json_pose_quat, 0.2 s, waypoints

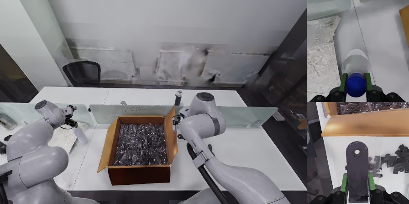R 329 -297 457, 2 -2 -100, 100 -3 2, 32. L 537 540 261, 23 -7 -97, -25 -97 1, 31. Camera -60 -64 1152, 70 -3 -72, -2 -100 3
{"right": {"position": [0.329, -0.297, 0.457], "rotation": [0.014, 0.717, 0.697, 0.001], "gripper": 0.032}, "left": {"position": [0.537, 0.540, 0.261], "rotation": [0.021, 0.985, -0.125, 0.119], "gripper": 0.031}}

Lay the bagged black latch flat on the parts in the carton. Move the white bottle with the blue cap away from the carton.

{"right": {"position": [0.384, -0.198, 0.462], "rotation": [0.000, 0.781, 0.625, -0.001], "gripper": 0.000}, "left": {"position": [0.541, 0.543, 0.240], "rotation": [0.019, 0.983, -0.126, 0.132], "gripper": 0.000}}
